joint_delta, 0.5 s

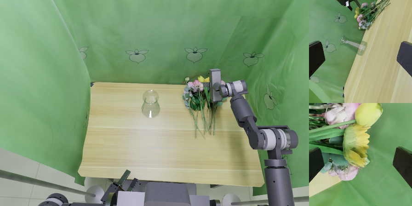R joints 12 95 94 34 -17 31 -82, 694 -258 183, 62 -6 -78, 78 15 61, 86. L joints -35 -61 161 -119 139 51 -38, 173 141 124, 88 -46 -8, -26 -35 -90, 86. Camera 39 35 1246, 43 1 -90, 5 -100 1

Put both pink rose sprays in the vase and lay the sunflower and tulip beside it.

R422497498407513512476499
